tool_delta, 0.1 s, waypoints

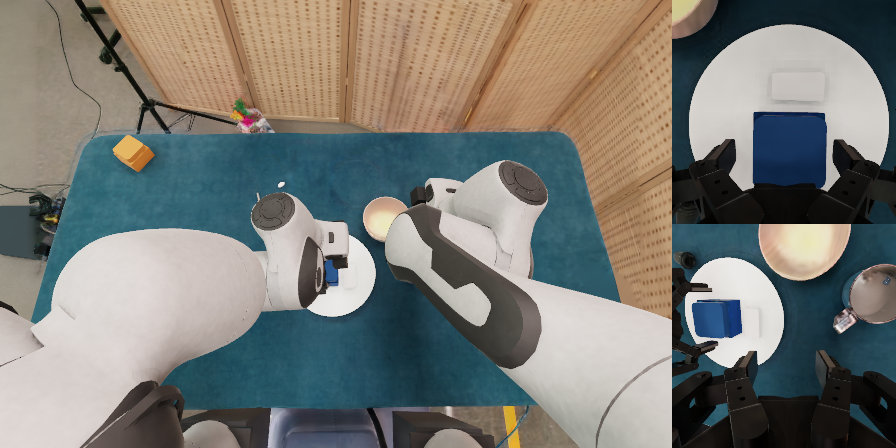R 145 702 211, -26 97 -1, 96 26 3, 52. L -22 816 225, 21 98 1, 4 0 -100, 85. Camera 869, 1 93 38, 100 -1 0

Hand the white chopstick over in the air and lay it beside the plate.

R500500500499500500501 L496492438505498475499
